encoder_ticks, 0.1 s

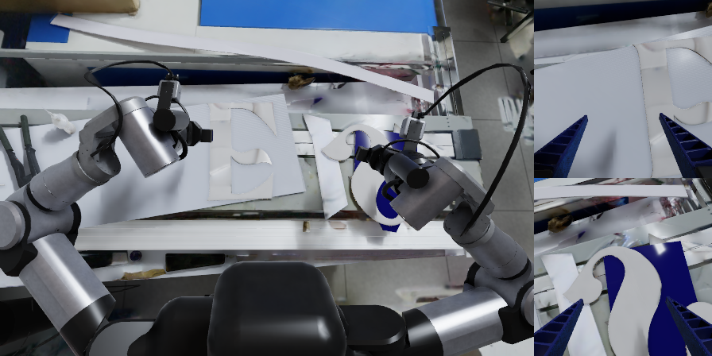R joints -41 -85 5 -128 -72 93 -25, 413 -330 114, 60 -11 -79, -25 -97 -5, 103. L joints -81 63 -41 -107 75 97 33, 464 166 108, 45 -5 -89, -6 -100 3, 95. Camera 147 5 860, 26 -5 -96, -1 -100 5
1584,1078,2103,586,1224,3102,1759,103,1127,2767,1587,834,2904,3156,2419,95

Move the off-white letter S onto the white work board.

1541,1104,2164,598,1244,3142,1812,103,1067,2698,1515,924,2915,3165,2401,90
